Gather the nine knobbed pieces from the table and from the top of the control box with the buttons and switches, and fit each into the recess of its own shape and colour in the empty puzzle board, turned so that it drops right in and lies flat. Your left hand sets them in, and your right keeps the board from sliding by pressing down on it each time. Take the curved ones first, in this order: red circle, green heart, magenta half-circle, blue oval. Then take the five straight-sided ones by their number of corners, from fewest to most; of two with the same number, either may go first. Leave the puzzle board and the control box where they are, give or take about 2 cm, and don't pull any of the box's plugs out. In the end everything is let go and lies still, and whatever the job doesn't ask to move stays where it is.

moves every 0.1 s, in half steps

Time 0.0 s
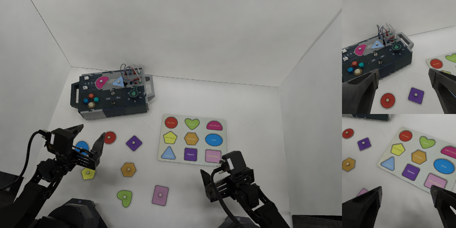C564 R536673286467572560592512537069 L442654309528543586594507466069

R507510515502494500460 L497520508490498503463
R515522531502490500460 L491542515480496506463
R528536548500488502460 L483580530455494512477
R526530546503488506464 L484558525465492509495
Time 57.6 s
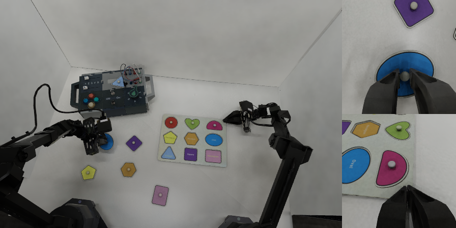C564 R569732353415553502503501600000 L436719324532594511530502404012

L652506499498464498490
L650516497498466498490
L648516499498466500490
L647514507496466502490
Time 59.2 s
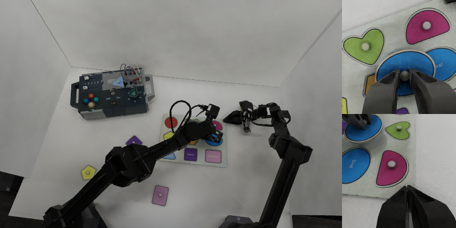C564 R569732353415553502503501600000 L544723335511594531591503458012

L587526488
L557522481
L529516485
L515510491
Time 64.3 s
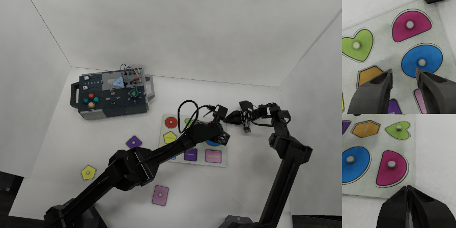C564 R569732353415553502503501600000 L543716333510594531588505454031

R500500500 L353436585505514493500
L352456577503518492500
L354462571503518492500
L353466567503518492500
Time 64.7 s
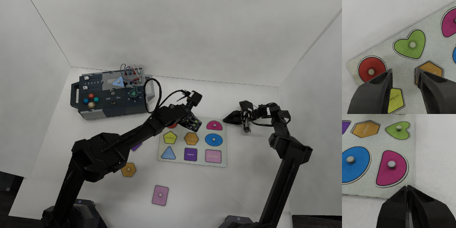C564 R569732353415553502503501600000 L518711345517594530581504442031

L353466565505518492500
L351466563505518492500
L351464561503518492500
L353458559503518490500
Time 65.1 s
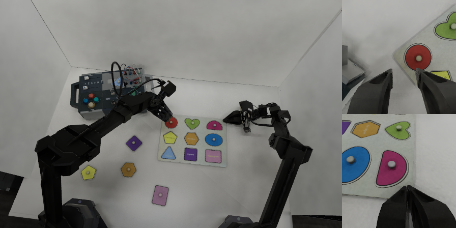C564 R569732353415553502503501600000 L492707356524593528570504429031

L350454557503516490500
L352452557501516490500
L354452557501516490500
L357462565501516490500
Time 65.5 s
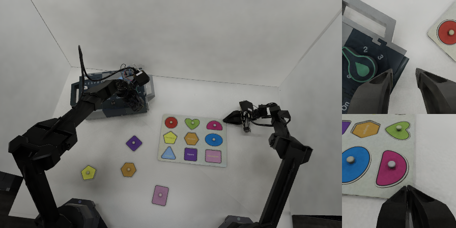C564 R569732353415553502503501600000 L467702365531592524559502419031

L360466575503516490500
L369482590501514492500
L376492601499510494500
L407504603499506494500
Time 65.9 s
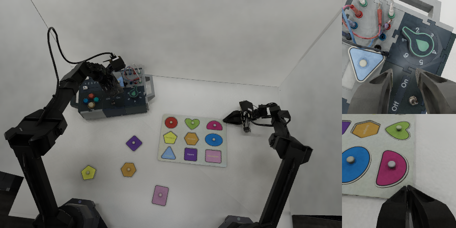C564 R569732353415553502503501600000 L445699381536591522551501414031

L430514599501504494500
L468520573
L496522551
L506510528
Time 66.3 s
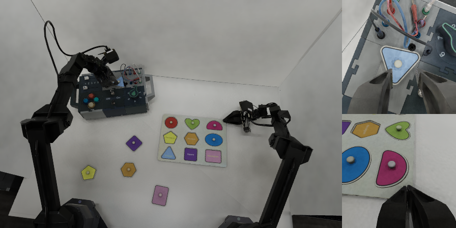C564 R569732353415553502503501600000 L440704393537590521550500413031

L505500514
L503492508
L501490506
L498492504
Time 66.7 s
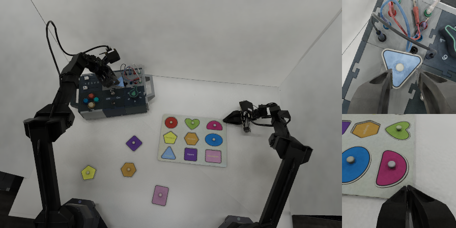C564 R569732353415553502503501600000 L440704394537590522550500413031

L500490504
L498492504
L498490504
L498492504
L498494502
L498494504
L498492504
L498494502
L498494502
L498494504
L500496502
L498494502
L498494502
L498492504
L498492504
L496496502
L496494502
L496496502
L501502508
L507506511
L507514511
L509516511
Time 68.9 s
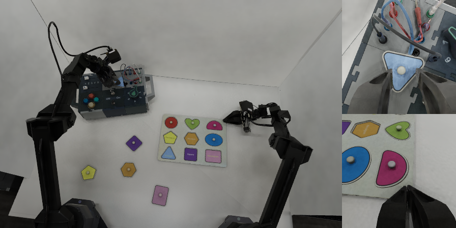C564 R569732353415553502503501600000 L441706395537590521550500413031

L507516509
L503516508
L499512506
L501510506
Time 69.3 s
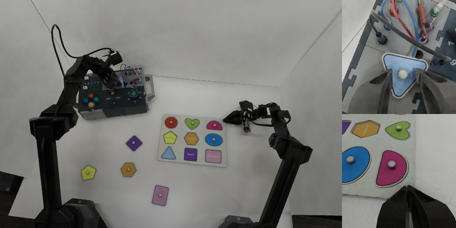C564 R569732353415553502503501600000 L442710395537590521550500414031

L499504506
hold
L500496504
L500494504
L500494504
L500494504
L500494504
L500494504
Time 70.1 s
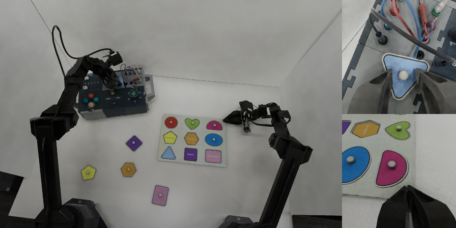C564 R569732353415553502503501600000 L442711396538590522551500414031

L498496504
L498496502
hold
hold
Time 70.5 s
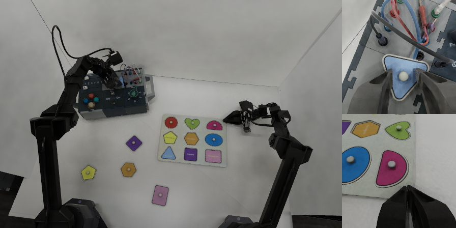C564 R569732353415553502503501600000 L442710396538590522550500414031

L498498502500500500469
L496498502500500500469
L498502500498500500482
L498502498498500500488
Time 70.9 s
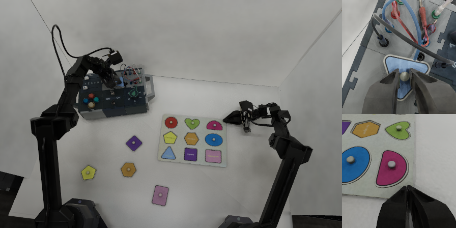C564 R569732353415553502503501600000 L442710396538590522550500413012

L500502498498500500488
L498502500500498500488
L498472500
L498440502
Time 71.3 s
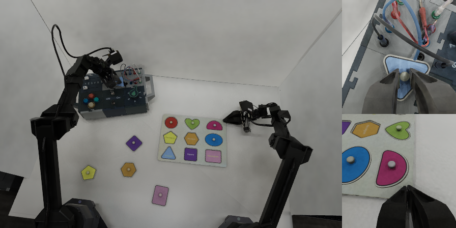C564 R569732353415553502503501600000 L442709396538590521550499414012

L493428487500496500490
L490422473502494502490
L498438432504476502490
L505456399502456502490
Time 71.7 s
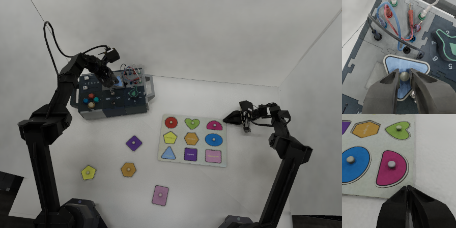C564 R569732353415553502503501600000 L441700389536590524559498419012

L533478377504430502490
L562496366504414502490
L583512368504408502490
L558510412504444504490
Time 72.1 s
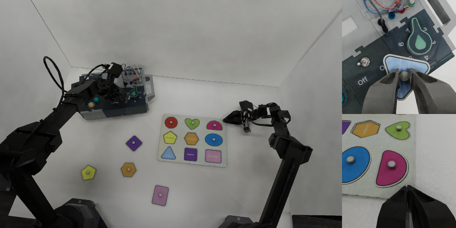C564 R569732353415553502503501600000 L452699367518590539592499461012

L548514426503452506490
L521514446502458504490
L538520432501450506490
L539518440501460506490
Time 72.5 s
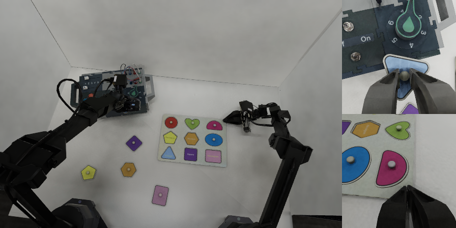C564 R569732353415553502503501600000 L458702357504590543600498494012

L553524423501448508490
L535518443503460508490
L548532426501444510490
L558552407499422508490
